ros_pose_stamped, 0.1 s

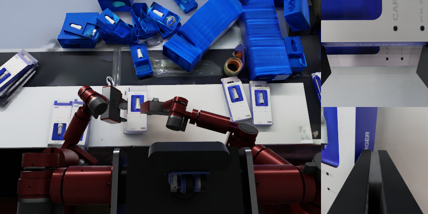R 337 112 65, 11 47 -88, 5 -88 -47, 0. L 342 234 67, 0 -40 -92, -100 1 0, 78. Camera -16 48 1285, 29 1 -96, -1 -100 -1
right_pose: {position: {x: 0.3372, y: 0.1121, z: 0.0646}, orientation: {x: -0.968, y: -0.010, z: -0.060, w: 0.242}}
right_gripper: {position: 0.0000}
left_pose: {position: {x: 0.3417, y: 0.2340, z: 0.0667}, orientation: {x: 0.689, y: -0.695, z: 0.145, w: 0.144}}
left_gripper: {position: 0.0779}

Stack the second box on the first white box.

right_pose: {position: {x: 0.3364, y: 0.1232, z: 0.0667}, orientation: {x: -0.968, y: -0.012, z: -0.061, w: 0.242}}
left_pose: {position: {x: 0.3418, y: 0.2432, z: 0.0666}, orientation: {x: 0.690, y: -0.694, z: 0.146, w: 0.145}}
